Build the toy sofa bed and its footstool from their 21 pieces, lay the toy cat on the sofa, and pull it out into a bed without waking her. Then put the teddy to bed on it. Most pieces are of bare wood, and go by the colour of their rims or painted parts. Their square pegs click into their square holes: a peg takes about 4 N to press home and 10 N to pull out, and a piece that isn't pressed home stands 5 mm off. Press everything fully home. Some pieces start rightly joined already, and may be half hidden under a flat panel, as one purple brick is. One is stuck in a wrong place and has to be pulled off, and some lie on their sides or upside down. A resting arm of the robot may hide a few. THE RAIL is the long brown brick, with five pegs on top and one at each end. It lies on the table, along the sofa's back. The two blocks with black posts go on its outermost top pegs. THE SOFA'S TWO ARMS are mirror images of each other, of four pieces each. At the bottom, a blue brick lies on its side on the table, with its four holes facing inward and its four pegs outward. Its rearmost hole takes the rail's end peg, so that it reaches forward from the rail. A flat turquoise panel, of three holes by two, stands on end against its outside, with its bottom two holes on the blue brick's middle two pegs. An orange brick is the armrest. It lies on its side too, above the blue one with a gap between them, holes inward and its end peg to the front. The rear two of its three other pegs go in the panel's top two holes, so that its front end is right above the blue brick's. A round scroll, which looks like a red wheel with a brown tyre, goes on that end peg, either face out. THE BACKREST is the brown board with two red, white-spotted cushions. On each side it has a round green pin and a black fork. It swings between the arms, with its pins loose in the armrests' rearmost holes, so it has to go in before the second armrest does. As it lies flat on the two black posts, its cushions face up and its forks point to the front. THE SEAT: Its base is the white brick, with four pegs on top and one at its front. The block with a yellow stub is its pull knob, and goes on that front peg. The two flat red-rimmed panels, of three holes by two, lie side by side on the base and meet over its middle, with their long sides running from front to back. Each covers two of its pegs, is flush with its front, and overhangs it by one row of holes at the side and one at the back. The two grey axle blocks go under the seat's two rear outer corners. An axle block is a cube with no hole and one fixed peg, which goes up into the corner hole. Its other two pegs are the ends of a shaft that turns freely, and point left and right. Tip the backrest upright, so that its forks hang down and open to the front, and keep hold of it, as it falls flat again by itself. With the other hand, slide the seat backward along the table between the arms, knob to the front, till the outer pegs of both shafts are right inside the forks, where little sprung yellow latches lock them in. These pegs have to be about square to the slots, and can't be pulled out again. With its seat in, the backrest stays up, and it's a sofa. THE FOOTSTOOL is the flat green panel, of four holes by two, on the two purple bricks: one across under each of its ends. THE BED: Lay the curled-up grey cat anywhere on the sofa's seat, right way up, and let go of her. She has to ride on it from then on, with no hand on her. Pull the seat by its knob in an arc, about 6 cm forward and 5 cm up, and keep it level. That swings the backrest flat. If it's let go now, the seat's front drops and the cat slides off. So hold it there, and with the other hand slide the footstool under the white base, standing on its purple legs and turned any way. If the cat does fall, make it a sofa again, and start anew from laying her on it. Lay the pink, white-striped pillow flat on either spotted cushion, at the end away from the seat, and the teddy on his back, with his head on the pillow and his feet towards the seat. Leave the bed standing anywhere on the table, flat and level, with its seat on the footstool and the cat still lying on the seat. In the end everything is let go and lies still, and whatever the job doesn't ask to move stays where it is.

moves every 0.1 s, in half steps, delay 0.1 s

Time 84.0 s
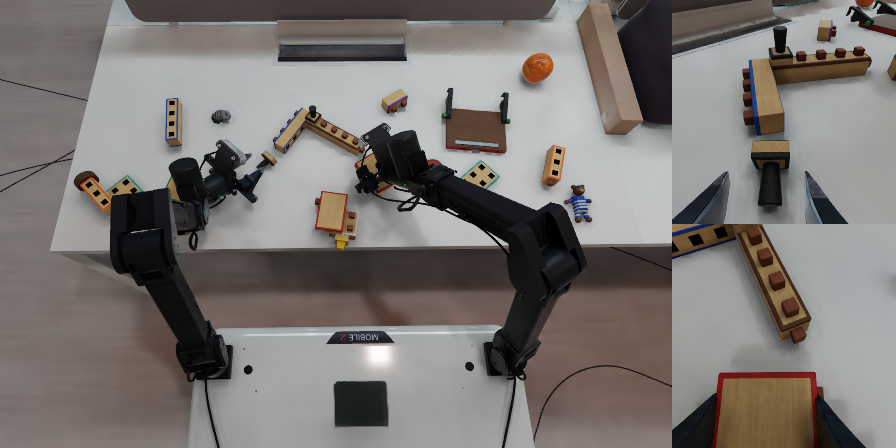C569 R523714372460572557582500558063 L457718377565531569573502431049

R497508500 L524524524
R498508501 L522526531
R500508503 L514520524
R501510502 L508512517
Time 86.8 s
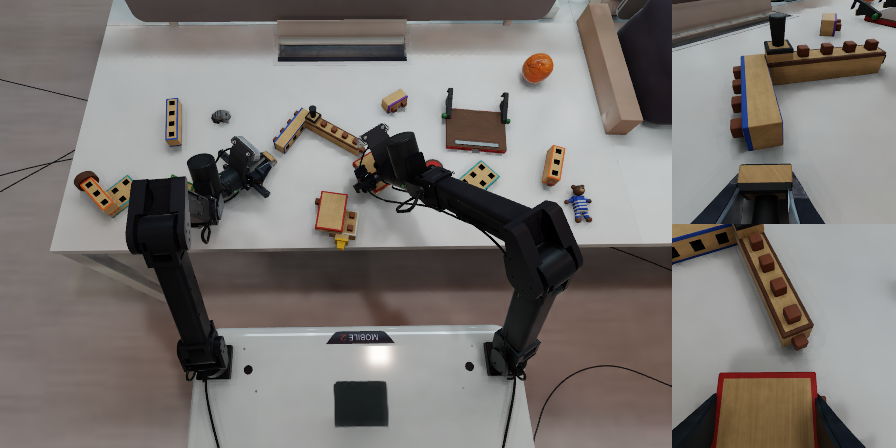C569 R522715373459570558581500558063 L463724383565531569572502431030

R536596443465502482490
R536596443464502480490
R536596443464502480490
R536596443464502480490
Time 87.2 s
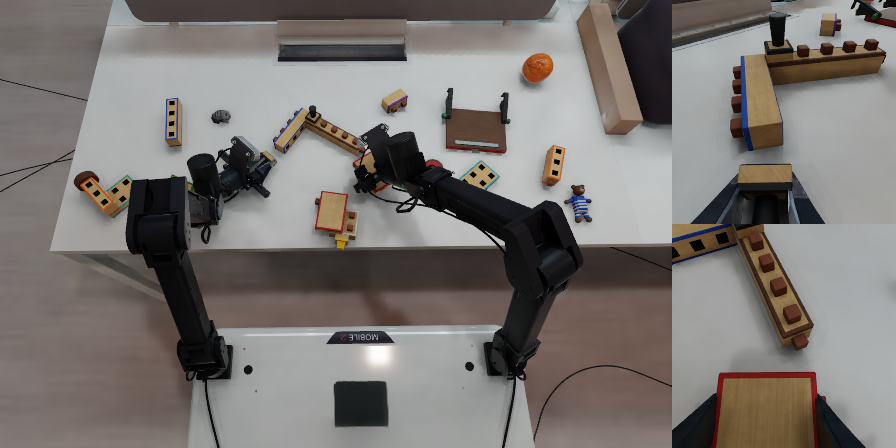C569 R522715373459570558581500558063 L463724383565531569572502431030

R536596443465502482490
R536596443465502482490
R534596444464502480490
R533596442464502480490
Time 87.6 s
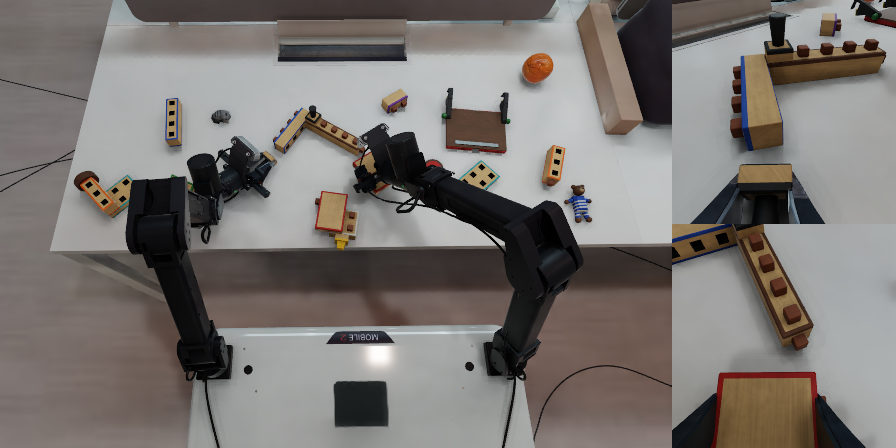C569 R522715373459570558581500558063 L463724383565531569572502431030

R535598441464502480490
R536596443465502482490
R536596443465502482490
R536596443464502480490
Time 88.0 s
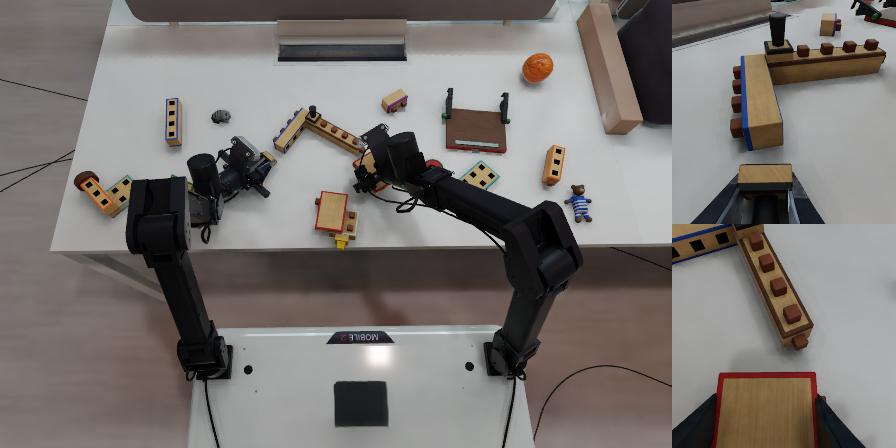C569 R522715373459570558581500558063 L463724383565531569572502431030

R536596443464502480490
R536596443464502480490
R527568457473502486490 L502482499497500500490
R520538471481502489490 L502464499496498498490
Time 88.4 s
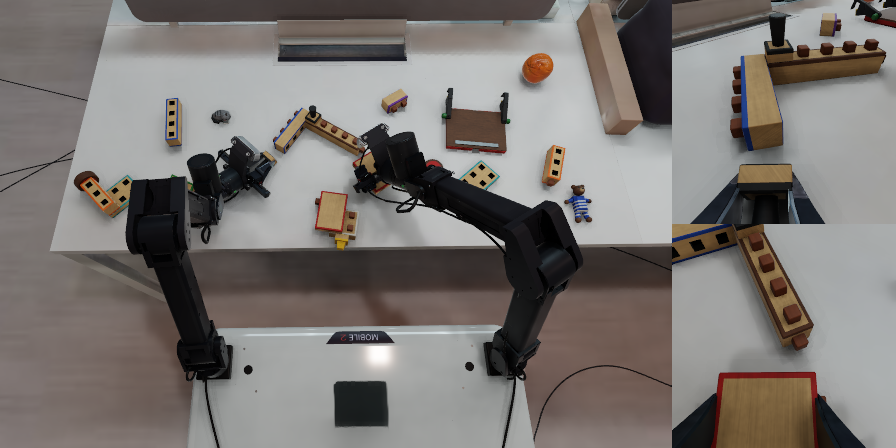C569 R522715373459570558581500558063 L463724383565531569572502431030

R515526477484502493490 L506464501487492497490
R510510487491502495490 L508476501478484495490
R508512488492502496490 L512492498469478494490
R510514490492502496490 L509498498467476494490
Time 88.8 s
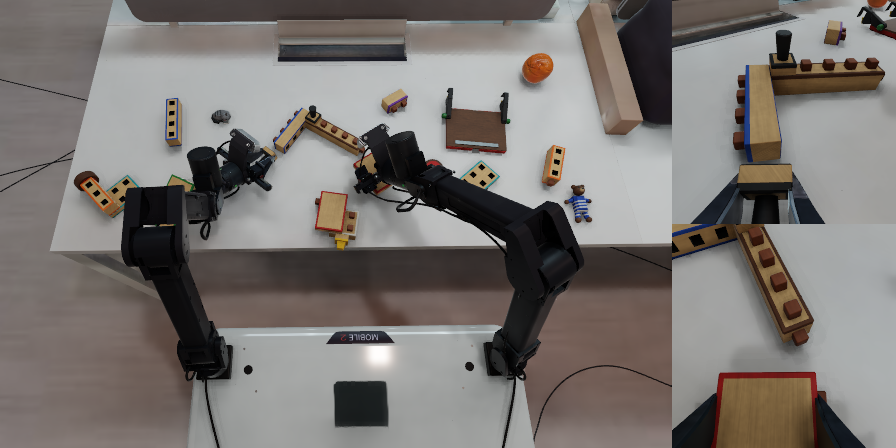C569 R522715373459571557581500558063 L464719383561536570577494436030

R510516490492502496490 L507502497465474492490
R508514491492502496490 L506504495465474492490
R502510493 L508504494465474495490
R500504497 L506502495465472495490
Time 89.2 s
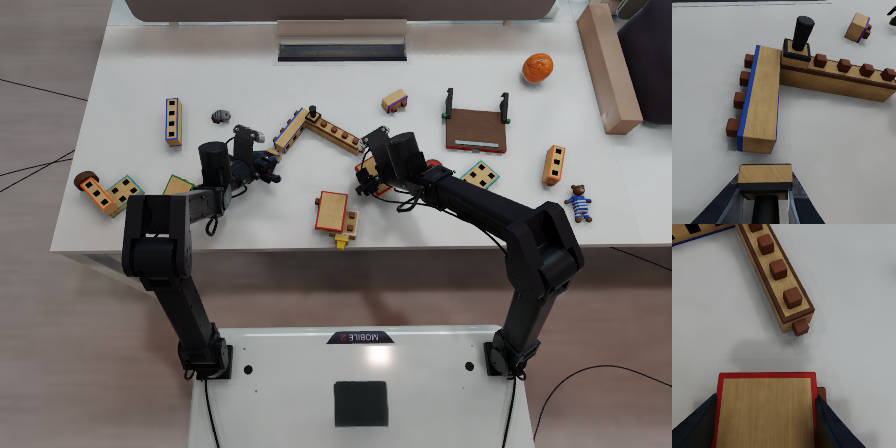C569 R523717371461574555581500558063 L466719382552549570585479452030

R502504496 L508500494467472494490
R505504496 L507502492465472492490
R507504497 L507502492465474492490
R510504500 L507502492465474495490
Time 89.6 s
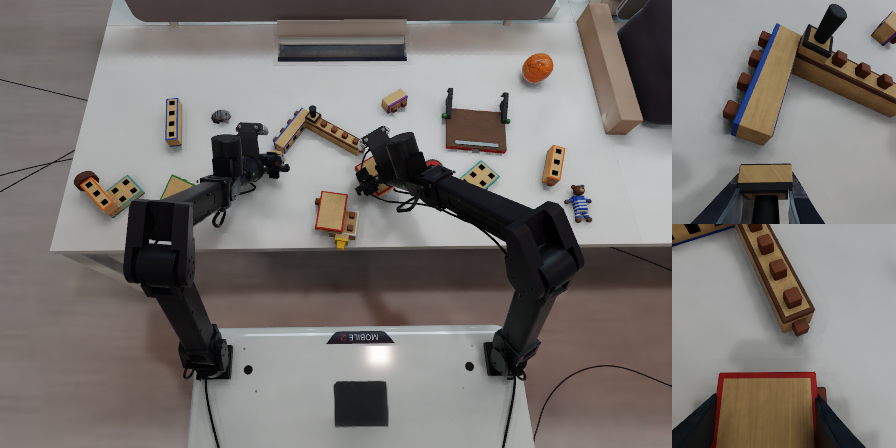C569 R523717371461574555582500558063 L468720381543562566590467472030

R507504502 L508502491465472495490
R504504505 L508500491465472495490
R500504503 L507502489464472493490
R494504499 L507506489464474493490
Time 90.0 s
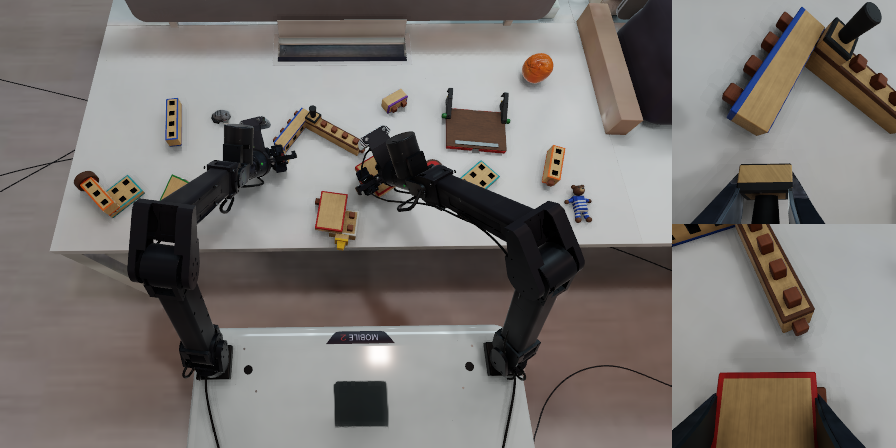C569 R523717372460574555582501558063 L470720381535573558591460495030

R498504494 L506510485462474494490
R500504490 L506508485463472496490
R507504492 L507506487465472495490
R512504496 L509506485464472493490
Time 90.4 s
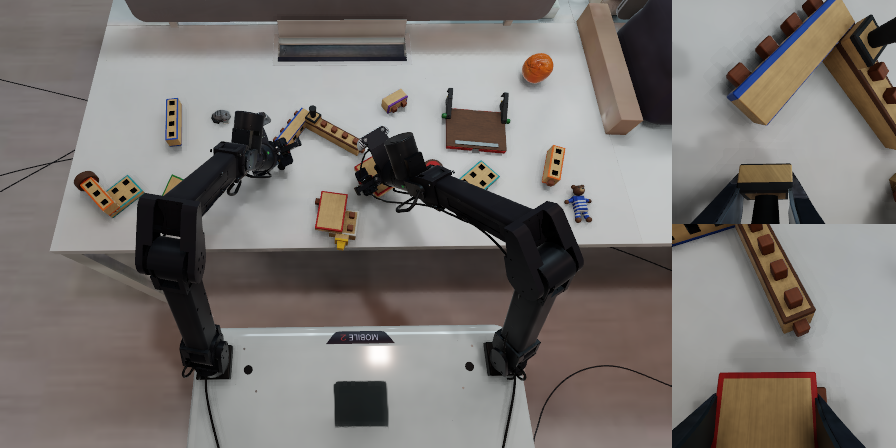C569 R523717371461574555582500558063 L472721379530583546588457519030

R511504501 L507506484462472494490
R509504505 L506506482462474494490
R504506505 L506506482463474496490
R499508506502502499490 L506506482463474496490
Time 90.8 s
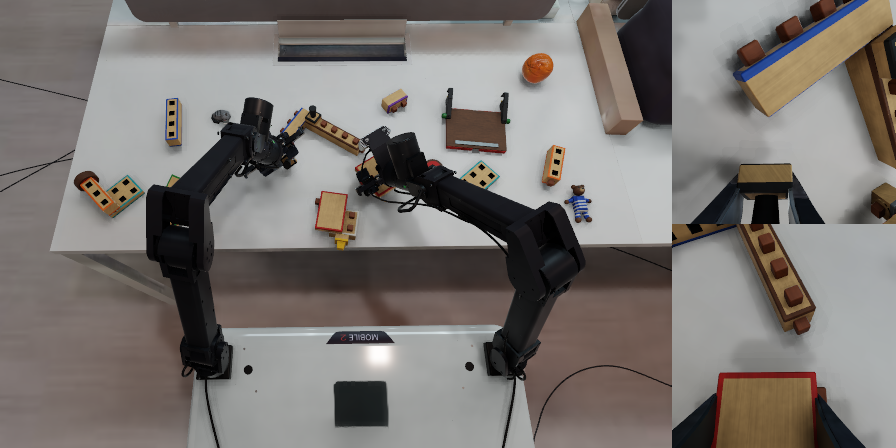C569 R523717371460574555582501558063 L474721378528590533582460542030

R496508508503502500490 L509504482462474494490
R495510507506502501490 L509504480462474494490
R505528493496502495490 L511504478459474494490
R512542480488502492490 L511502478459474494490
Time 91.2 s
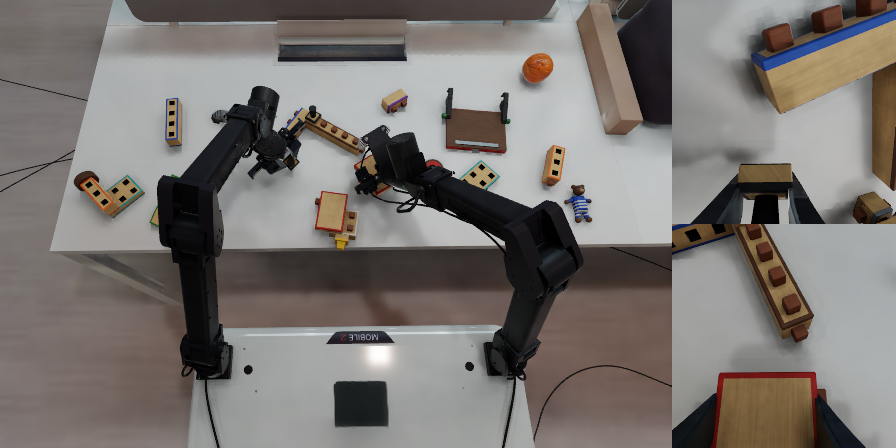C569 R522717373460572557582500558063 L476722377526595518572468562030

R519554472481500489490 L510502477461474493490
R524566463476502486490 L507502477462472494490
R528574455472502484490 L510500477461472496490
R530580451469502484490 L510500477462474494490
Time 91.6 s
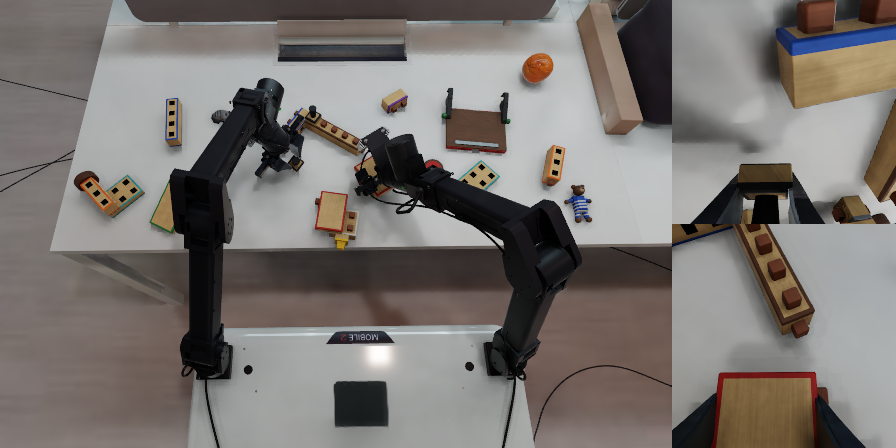C569 R523718372460573556582500557063 L478723376529596502560481578030

R530580451469502484490 L504500476471484495490
R530578451470502485490 L502502478473484496490
R531578452470502485490 L504504479472482497490
R529578453470502485490 L504512479476486499490
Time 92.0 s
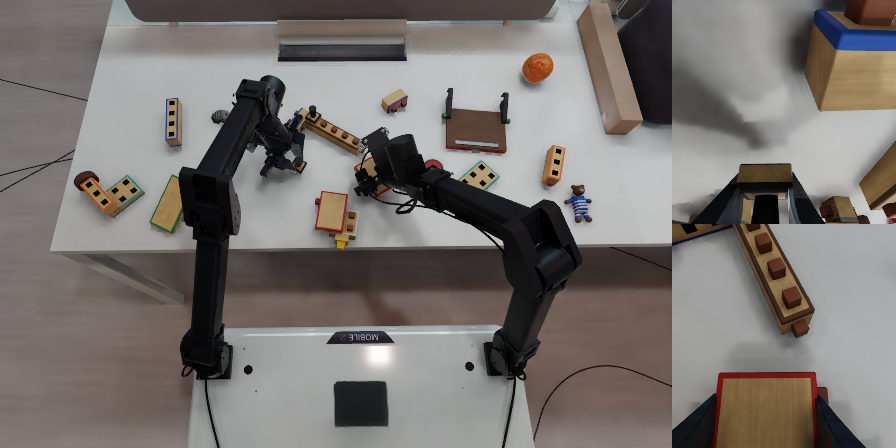C569 R523718372461573556582500557063 L480723374532594490549492587031

R528578452470502485490 L501516482484492500490
R528578452470502485490 L500514487490496500490
R531578452470502485490 L500514490492496499490
R531578452470502485490 L500514490493496498490
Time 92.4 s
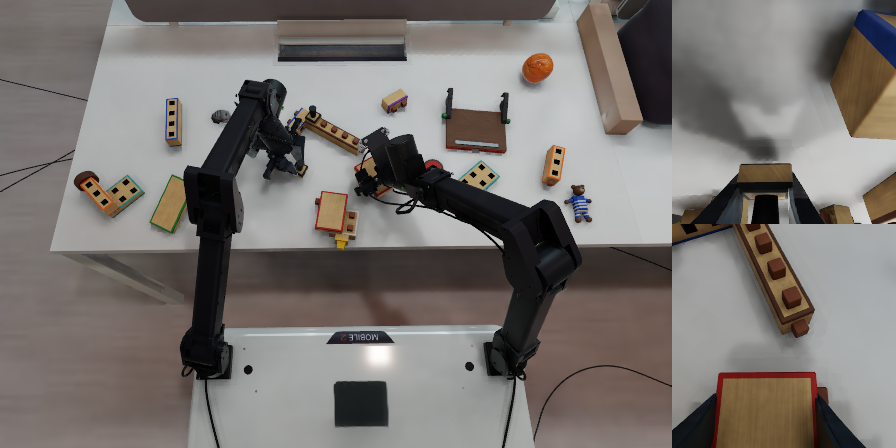C569 R523718372461573556582500557063 L480726372533593485545498589031

R528578452470502485490 L500510490494498499490
R528578452469500484490 L498504491
R528578452469502484490 L499502493
R530578451470502485490 L498506491
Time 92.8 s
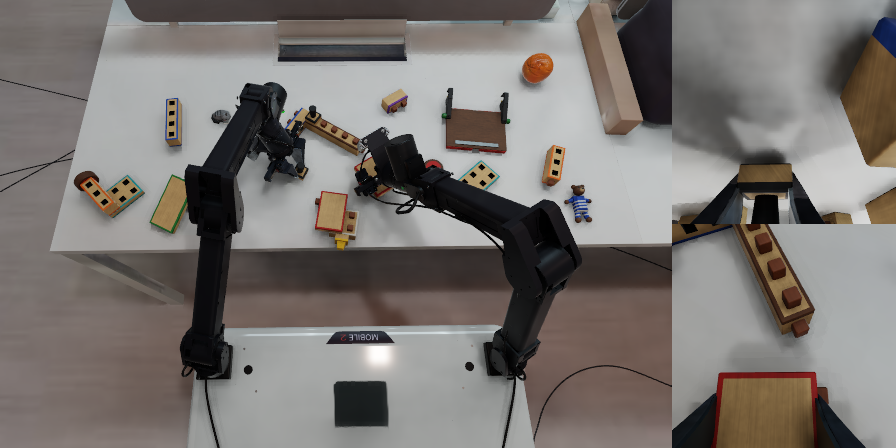C569 R523718372461573556582500557063 L481728372533593485544499590031

R531578452470502485490 L498504491
R529578453470502485490 L498502491
R528578452470502485490 L498502491
R528578452470500485490 L498502491
R528578452470502485490 L498500491
R528578452470502485490 L498502491
R531578452470502485490 L498502491
R529578453470502485490 L498500491
R528578452470502485490 L499500493
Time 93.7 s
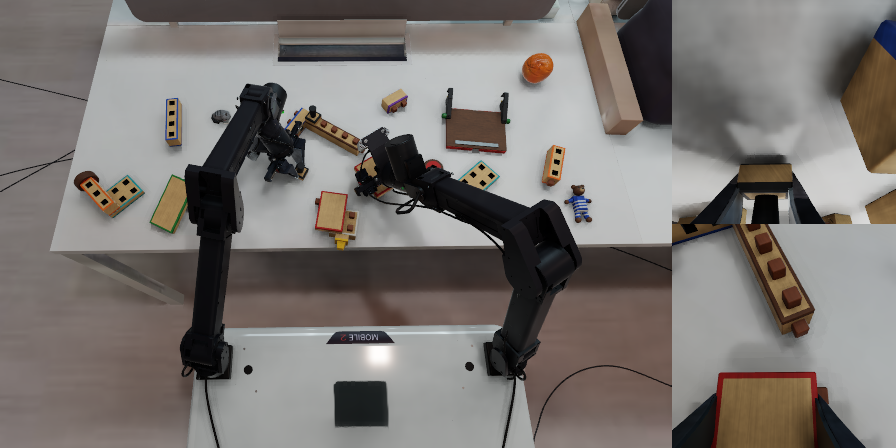C569 R523718372461573556582500557063 L481729372534593484544499590031

R528578452470502485490 L498500494
R529578453470502485490
R531578452470502485490
R528578452470502485490
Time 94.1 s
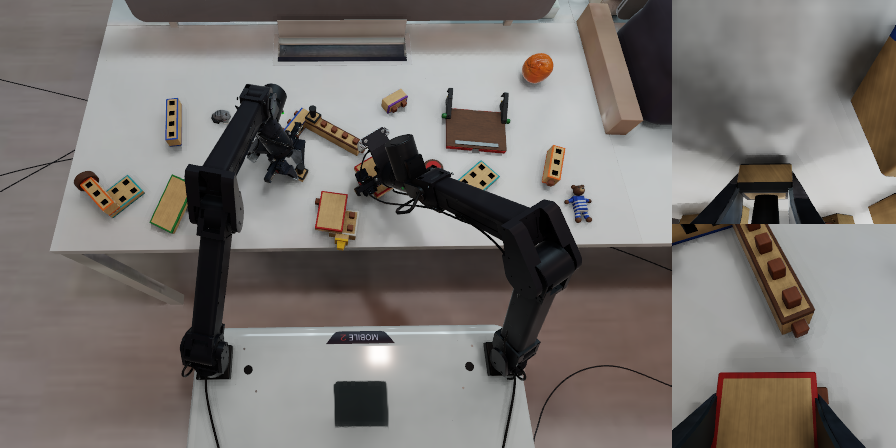C569 R523718372461573556582500557063 L481729371534593483544500590031

R528578452470500485490
R529578453470502485490
R528578452470502485490
R519552467480500491490 L498500501500500500520
R510528484489500496490 L498500501500500500520
R509528485489500496490 L500500500500500500516
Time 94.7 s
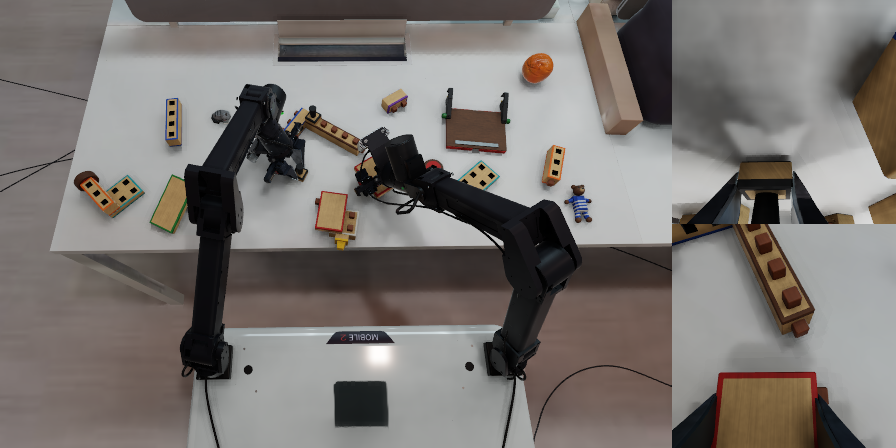C569 R523718372461573556582500557063 L480729371534593483544501590040

R505514493496500498490
R497496505501500502490
R498478504 L495480507
R500462500500502500490 L486462508
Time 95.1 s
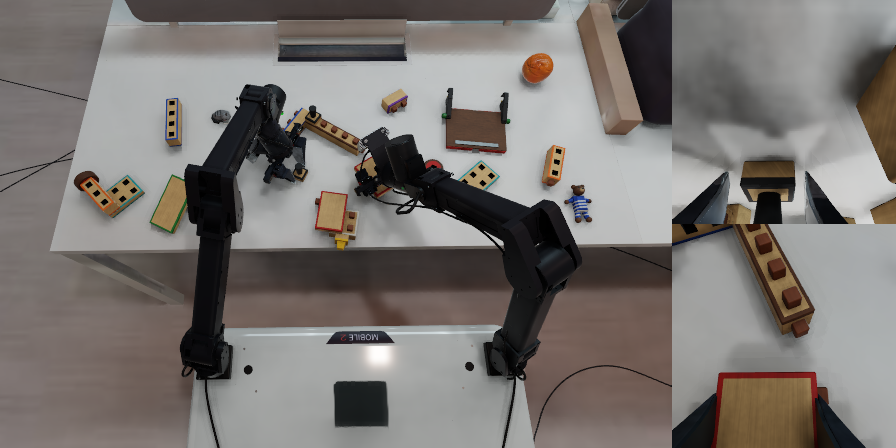C569 R523718372461573556582500557063 L480729371533593483544501590050

R497460487500514500490 L481452508
R495462478501526502490 L480454503
R496478467500534503490 L489474499
R506488462498540501490 L496492495
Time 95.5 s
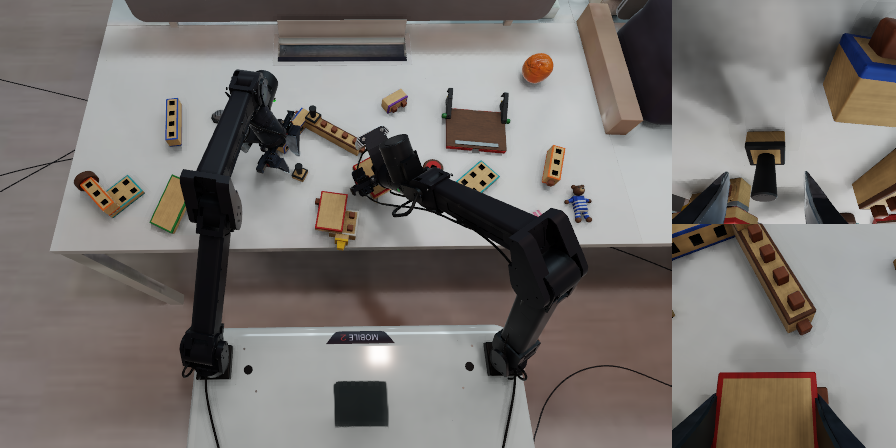C569 R521713368466574558586500550063 L477720373533593484543500590050

R508490462500544500490 L500502497
R507488464501544502490
R507490464501544502490
R508490462501544502490
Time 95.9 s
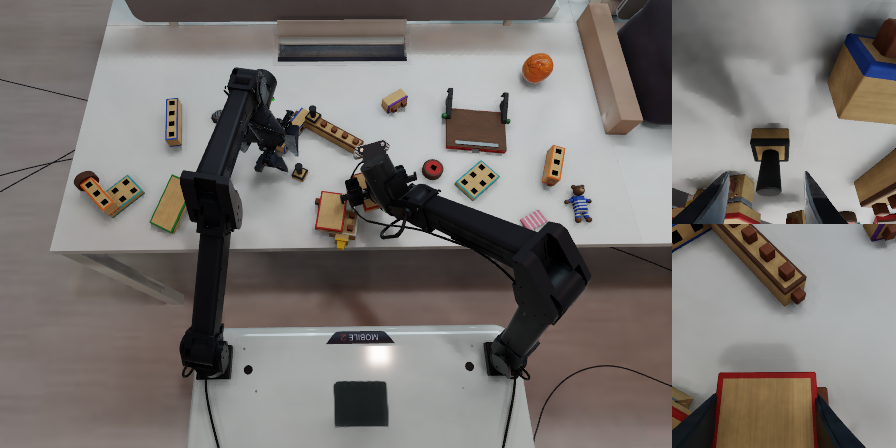C569 R521712360481575564596500529063 L476720373533593483543501590050

R510488461501546502490
R508484465503542503490
R508486481504530502490
R510490484503526500490
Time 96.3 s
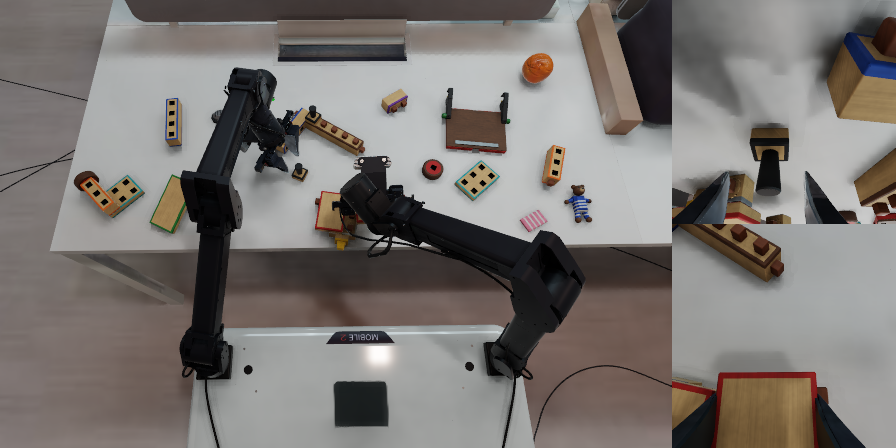C569 R521711351496575566600501506063 L477720373534593483543501590050

R510490487504526499490
R507494484504524499490
R508496491505518496490
R509500498505512496490
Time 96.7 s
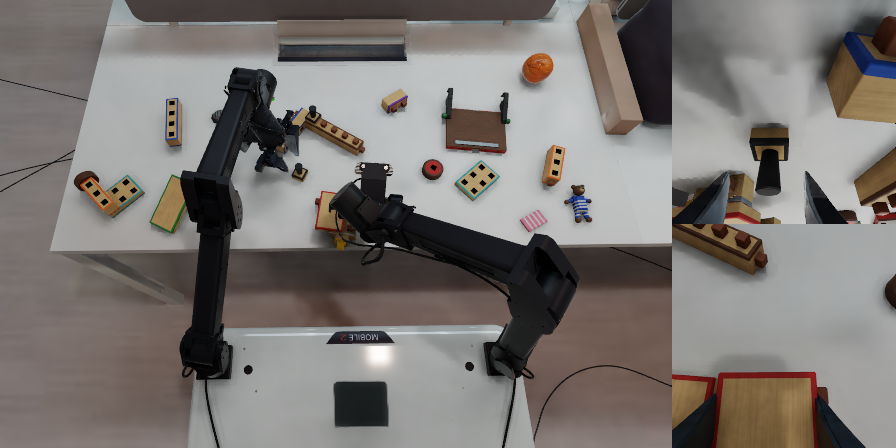C569 R522711347504575566600501494063 L477720373534593483543501590050

R508504501506510498490
R507508502506508498490
R506510501506508498490
R505506503506508498490
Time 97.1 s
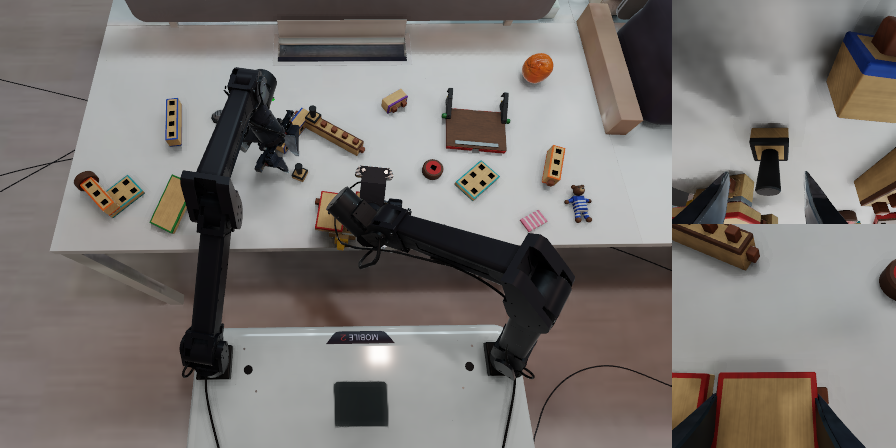C569 R522713346506575566599501490063 L477720373534593483543501590050

R507500505506506498490
R507496505505504496490
R507494505505504496490
R507494505505504496490
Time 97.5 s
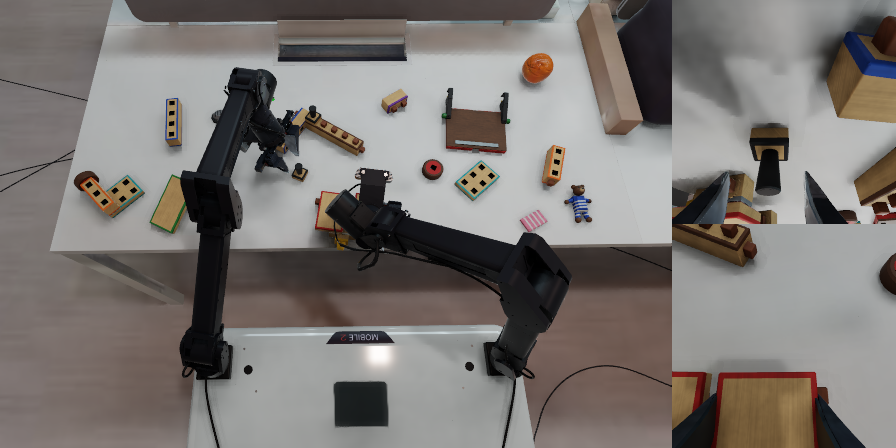C569 R522714346507575566599501488063 L477720373534593483543501590050

R508494507505504496490
R504494505
R503496503
hold
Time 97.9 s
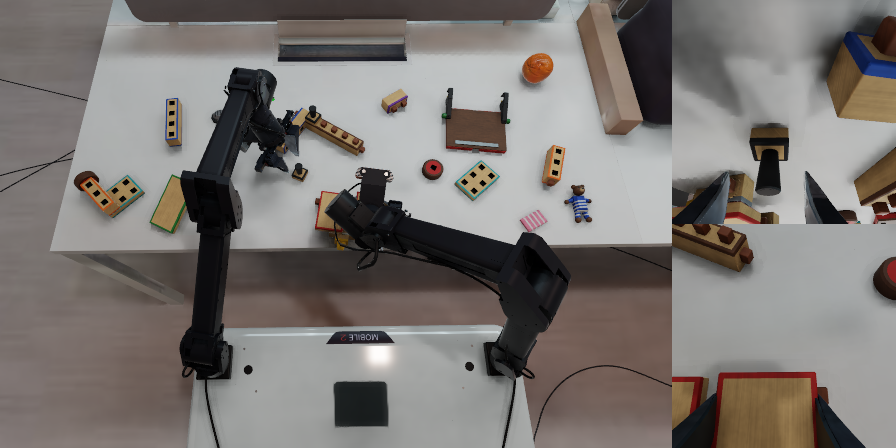C569 R523713347509573567599500487063 L477720373534593483543501590050

hold
hold
R490500500
R483500501
R482500499
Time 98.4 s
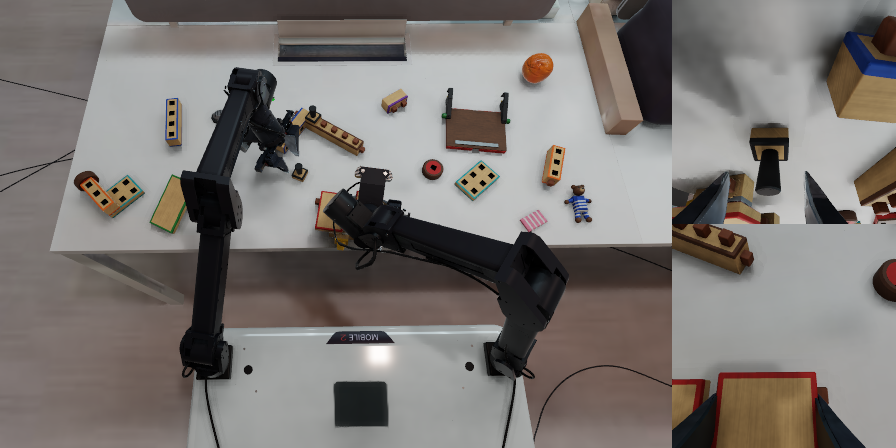C569 R522713347510573568599499487063 L477720373534593483543501590050

R486502498
R487506500
R486508498
R492504499
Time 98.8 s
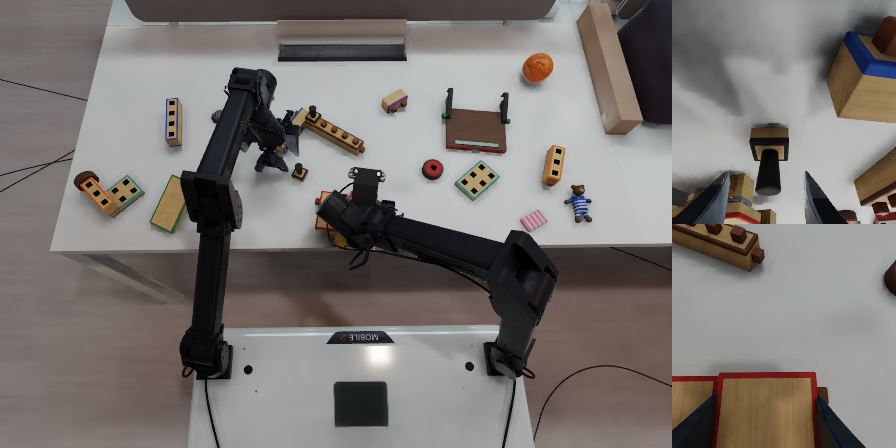C569 R519714347510573568599499487063 L477720373534593483543501590050

R496504498
R500506500
R500504500
hold
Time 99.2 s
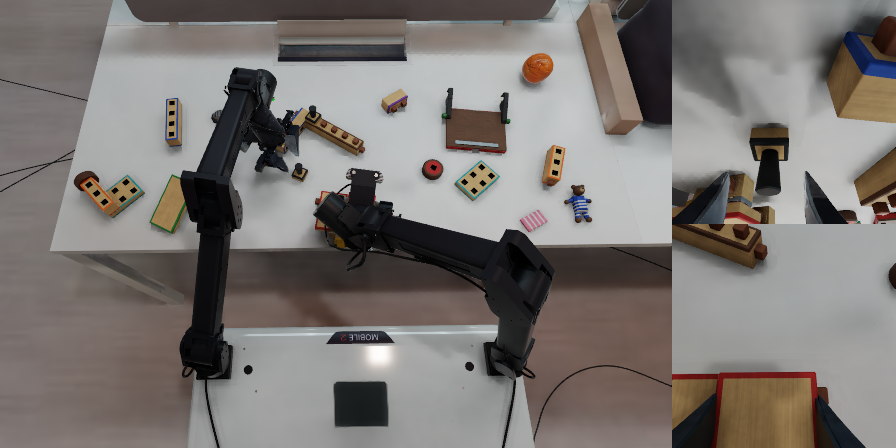C569 R518714347510573568599499487063 L477720373534593483543501590050

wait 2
R499504498
R499506498
R499506498
R502506499
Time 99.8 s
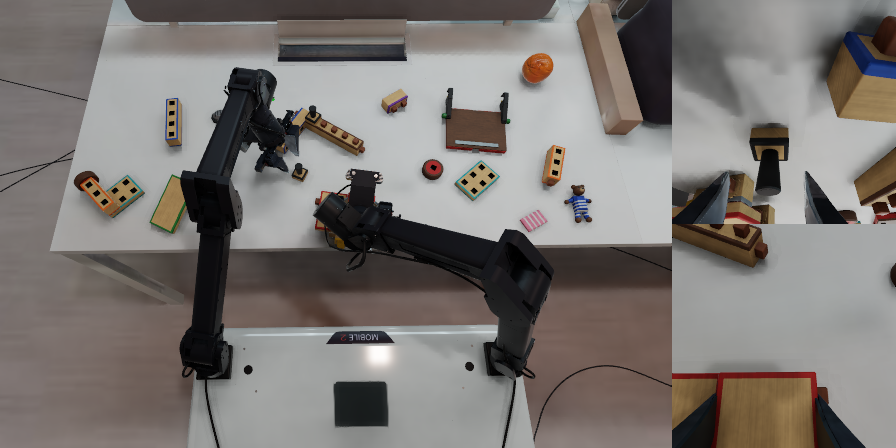C569 R518715347510573568599499487063 L477720373534593483543501590050

R503504500
R504504502497500500490
R501504502
R497504500
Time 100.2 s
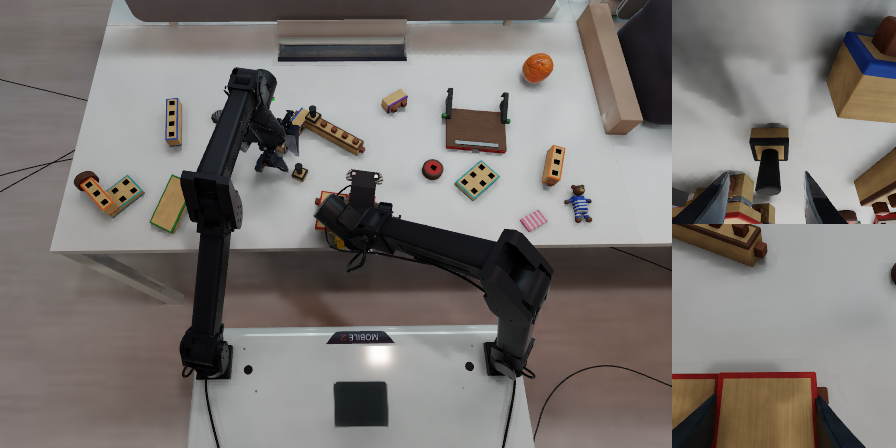C569 R518715347510573568599499486063 L477720373534593483543501590050

R496504495
R495504491
R498504491
R504502492
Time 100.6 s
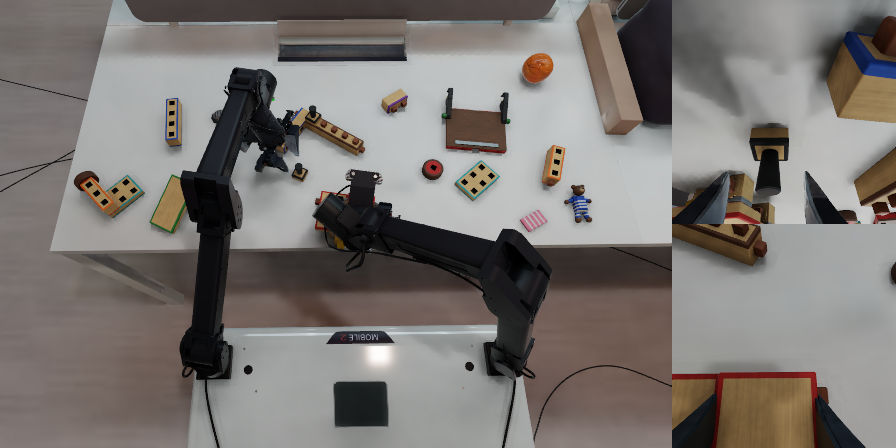C569 R518715347510573568599499486063 L477720373534593483543501590050

R503506497498498501490
R500506503
R498502504
hold
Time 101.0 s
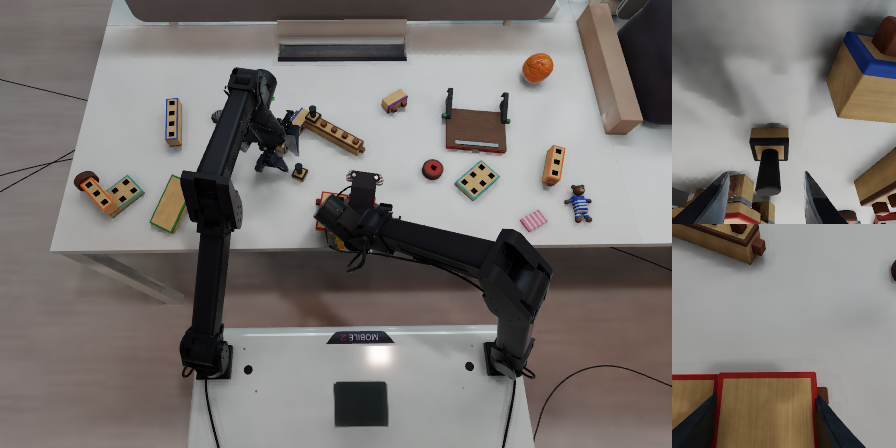C569 R518716347510573568599499486063 L477720373534593483543501590050

hold
hold
hold
hold
hold
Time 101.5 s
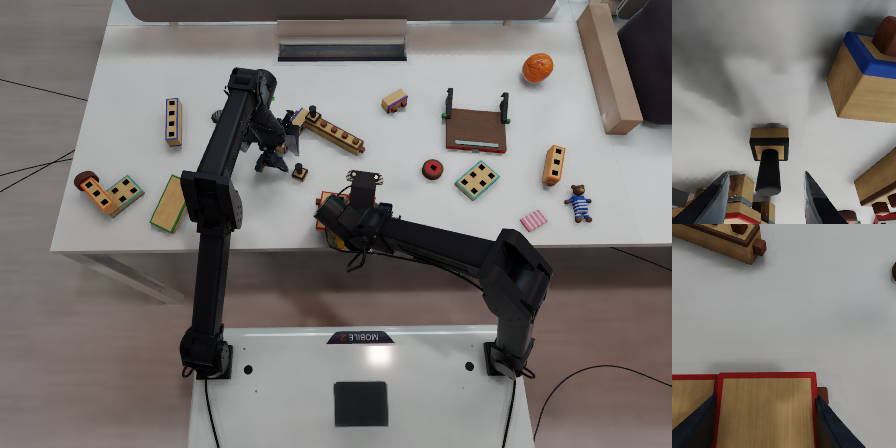C569 R518716347510573568599499486063 L477720373534593483543501590050

R496502498
hold
hold
hold
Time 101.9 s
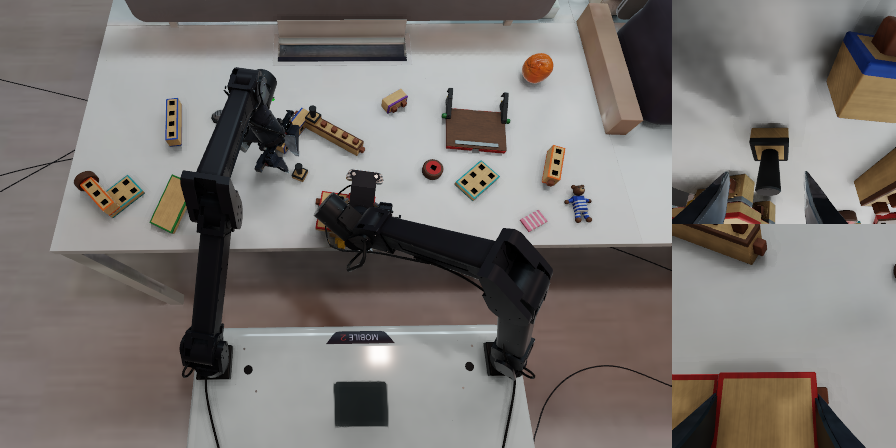C569 R518716347509573567599500487063 L477720373534593483543501590050

R500502500501500502514
R499502498501500502509
R499502498500500500506
R503500497
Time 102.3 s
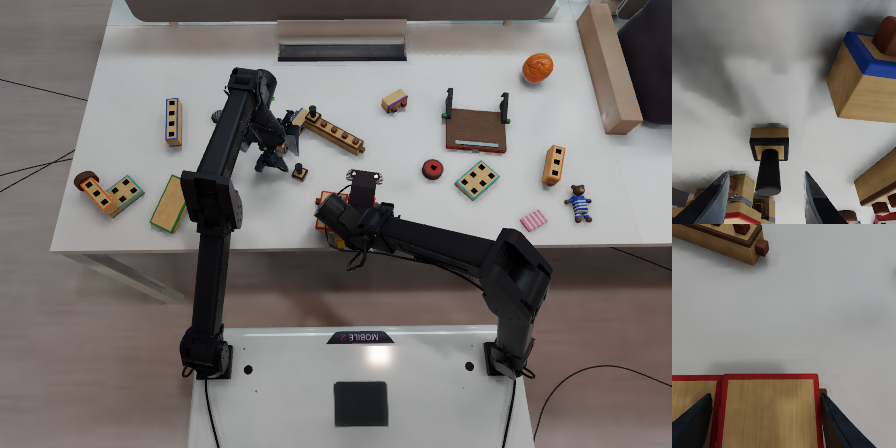C569 R517716347508573568599501487072 L477720373534593483543501590050

R503500497
R503500497
R502484486
R500468474
R497454471
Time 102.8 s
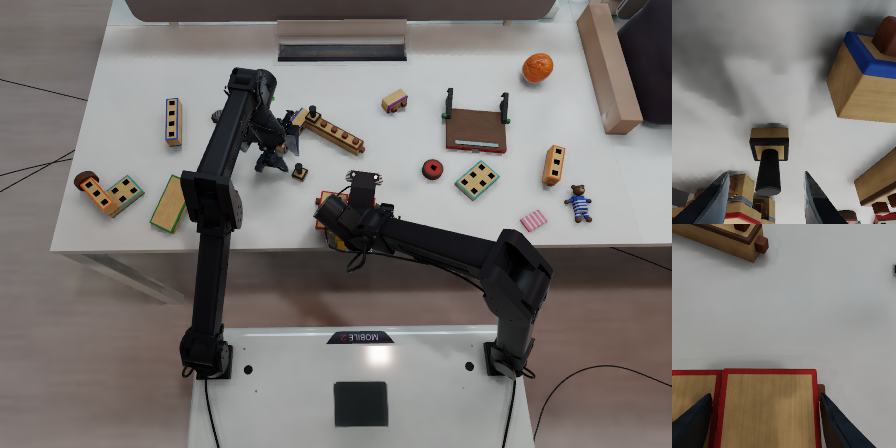C569 R517716345509574567599499487071 L477720373534593483543501590050

R498446478
R497468484498502504460
R496490488492502506460
R493504488485500510460
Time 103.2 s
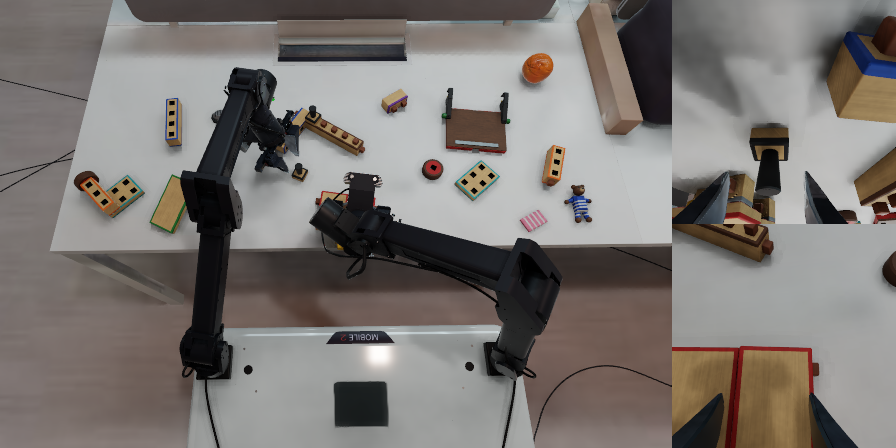C569 R516709341508575565599500488047 L477720373534593483543501590050

R488506489483500511462
R487508487483500511475
R487508487485498510494
R487512487485498510500
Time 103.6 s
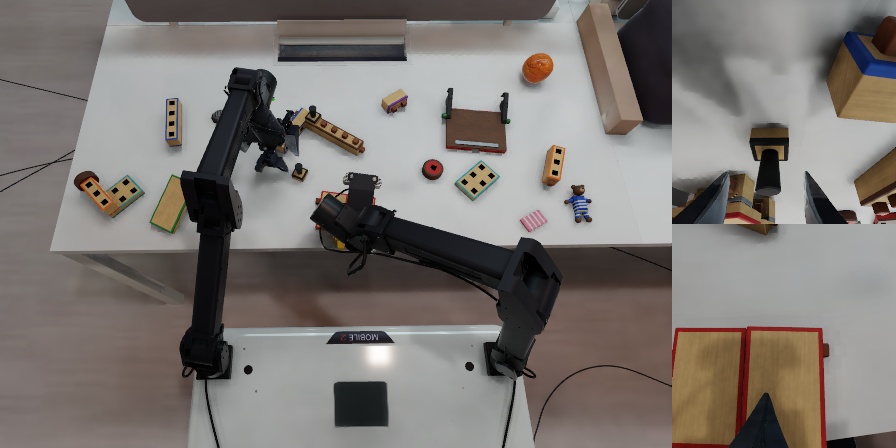C569 R514711338502582557599505489000 L477720373534593483543501590050

R487510487485498510500
R492506493489500506500
hold
R500508503
